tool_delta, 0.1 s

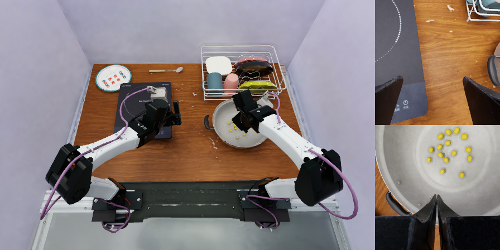R 230 805 472, 19 81 55, 68 30 -67, 0. L -72 793 506, 23 50 83, 96 -24 -13, 86. Camera 937, 1 87 50, 100 -1 0

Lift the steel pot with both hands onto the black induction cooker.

R530517515518500480500 L500531508503496493500
